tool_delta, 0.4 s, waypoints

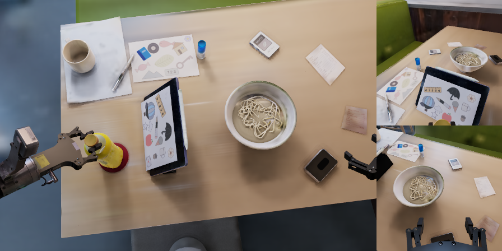R 389 691 142, -41 57 71, 87 -1 50, 71. L -230 738 169, 71 47 52, 60 -1 -80, 30. Camera 965, 0 96 27, 100 0 0

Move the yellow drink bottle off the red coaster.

L517500492500500501480
